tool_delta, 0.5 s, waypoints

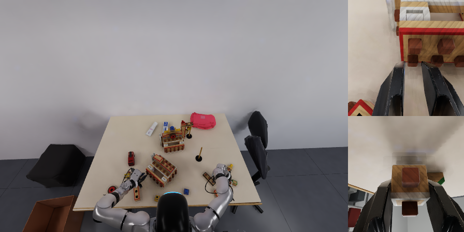R 377 975 316, 44 87 -24, 48 0 88, 31. L -194 949 362, 54 49 68, 78 0 -62, 17. Camera 1004, 0 72 70, 100 -1 0

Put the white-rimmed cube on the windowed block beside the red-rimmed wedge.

R489498486501499499469 L500500500500500500501
